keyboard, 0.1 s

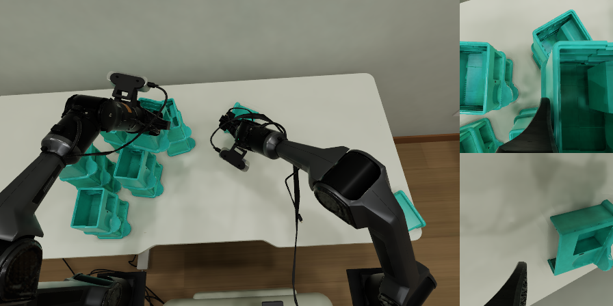R 14 761 400, -3 87 50, -84 -29 46, 98. L -229 601 356, 10 89 44, 97 1 -23, 69. Camera 852, -4 91 40, 100 4 0

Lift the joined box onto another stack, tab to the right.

R> a5 w7 k2 q1 l1 L> a24 f2 w11 x2
